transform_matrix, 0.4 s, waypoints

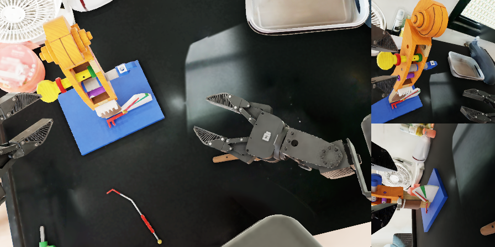R 307 -100 160, 72 52 -46, -64 76 -13, 53. L 421 146 279, 32 -74 -59, -79 12 -59, 41. Camera 190 1 928, 16 -8 -98, -46 -89 0
right matrix: -0.279 -0.636 0.719 0.307 -0.381 0.761 0.525 -0.100 -0.881 -0.128 -0.455 0.160; gripper: 0.053
left matrix: -0.515 -0.794 0.323 0.421 -0.658 0.124 -0.743 0.146 0.550 -0.595 -0.586 0.279; gripper: 0.041

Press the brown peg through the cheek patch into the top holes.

right matrix: -0.271 -0.891 0.364 0.237 -0.610 0.452 0.651 -0.177 -0.744 -0.045 -0.666 0.097; gripper: 0.055
left matrix: -0.515 -0.795 0.322 0.421 -0.657 0.125 -0.743 0.146 0.550 -0.594 -0.587 0.279; gripper: 0.042
